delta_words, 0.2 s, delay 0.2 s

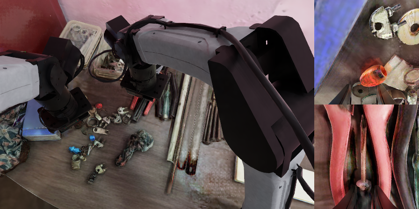R -4 542 282, 6 100 8, 93 -2 -36, 20. L -182 542 201, 0 100 3, 80 -2 60, 27. Camera 561, 4 90 42, 100 -5 0

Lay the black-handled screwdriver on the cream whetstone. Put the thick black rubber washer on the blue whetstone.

R tipaway 0 close 1 L left 2 down 17 near 12 tipnear 4 open 1
